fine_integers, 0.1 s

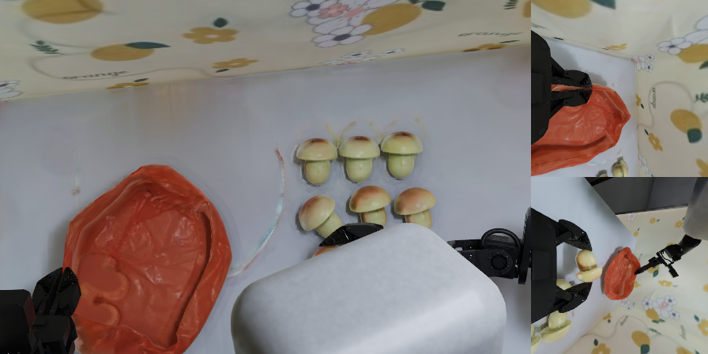R 195 -47 94, 9 92 -39, 97 0 24, 73. L 244 343 105, 71 -8 -70, -12 -99 0, 1. Camera 119 55 1105, 22 -3 -97, -14 -99 0
19504,-4720,9360,-14175,-16753,-12036,7281,24417,34251,10486,28449,-1634,12055,102

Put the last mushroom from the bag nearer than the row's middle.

19384,-8523,8953,-15097,-16349,-12456,3169,23840,36377,10516,28745,-663,12189,0
